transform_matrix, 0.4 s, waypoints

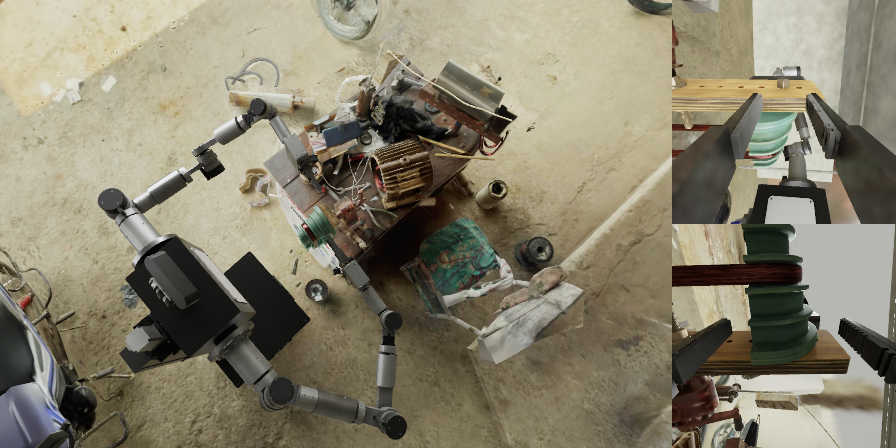R 414 -140 473, 11 99 9, -2 -8 100, 83. L 501 4 504, -18 -98 -8, -2 -8 100, 34. Camera 260 -331 1746, 16 17 -97, 73 -68 0
right matrix: -0.993 -0.022 0.112 0.414 0.114 -0.084 0.990 -0.140 -0.012 0.996 0.086 0.473; gripper: 0.083
left matrix: 0.983 -0.017 -0.183 0.501 -0.184 -0.077 -0.980 0.004 0.003 0.997 -0.079 0.504; gripper: 0.034

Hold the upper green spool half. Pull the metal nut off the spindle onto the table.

right matrix: -0.994 -0.022 0.109 0.416 0.111 -0.084 0.990 -0.118 -0.012 0.996 0.086 0.475; gripper: 0.080
left matrix: 0.983 -0.025 -0.182 0.499 -0.183 -0.082 -0.980 -0.017 0.010 0.996 -0.085 0.503; gripper: 0.032
